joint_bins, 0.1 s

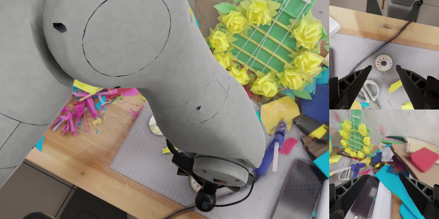R joints -119 -78 124 -134 -5 48 51, 358 -303 163, 77 21 -60, 28 -96 2, 82. L joints 152 107 -123 -104 -38 2 -26, 270 -40 48, -1 0 -100, -18 98 0, 67. Camera 114 -21 811, 31 16 -94, 45 -89 0

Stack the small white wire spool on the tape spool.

128 128 128 128 128 128 128 255 129 128 128 128 128 128 128 210
